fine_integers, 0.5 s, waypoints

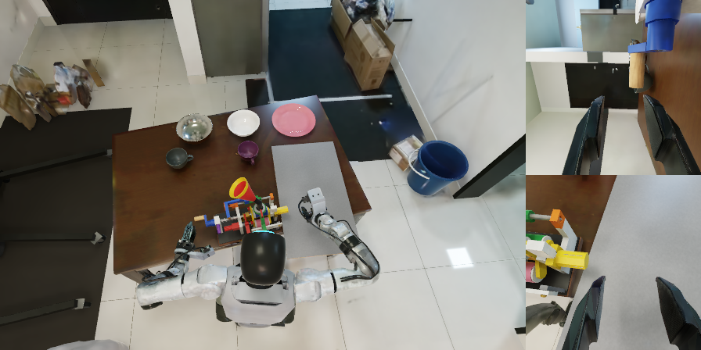R 331 -166 159, 72 30 -62, 38 -93 -1, 50. L 228 275 137, 99 -11 -1, 0 1 -100, 37. Camera -181 -16 1235, 51 3 -86, 7 -100 0
33111,-16626,15872,-26376,-5108,-12672,4991,22776,27457,13728,-11556,12950,-12809,3729

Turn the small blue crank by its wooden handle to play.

33169,-16617,15948,-26356,-5089,-12698,5030,27089,26979,12223,-11521,12920,-12821,3850
